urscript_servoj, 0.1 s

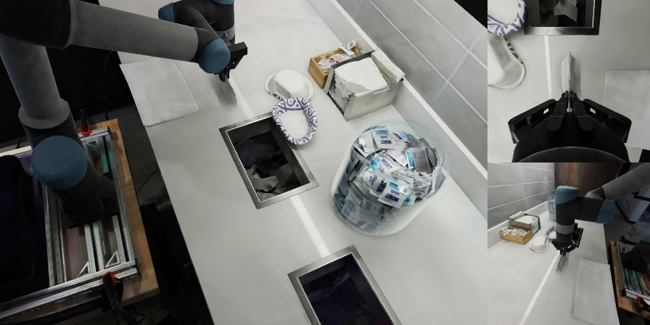R joints -169 -78 112 -123 -90 97, 478 224 66, 0 -1 -100, -100 -6 0, 4. Camera 264 -575 896, 17 49 -85, 94 -33 0
servoj([-2.9570, -1.3681, 1.9542, -2.1541, -1.5761, 1.6921])
rq_move(242)

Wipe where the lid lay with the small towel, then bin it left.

servoj([-3.1157, -1.4206, 2.0064, -2.1542, -1.5764, 1.5344])
rq_move(255)
